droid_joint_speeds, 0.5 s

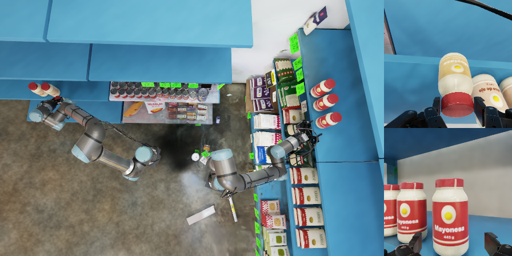R joints 32 -94 115 -201 -72 -180, 496 -689 472, 76 -65 0, -65 -76 0, 87. L joints 168 -55 80 -144 -121 44, 169 1080 120, 59 30 -75, -44 90 1, 52. Camera -18 -3 1656, 21 2 -98, 33 -94 5

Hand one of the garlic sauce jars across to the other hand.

[0.05, 0.14, -0.14, 0.00, -0.05, 0.00, 0.00, -0.07, 0.06, -0.08, -0.02, 0.04, -0.07, 0.86]
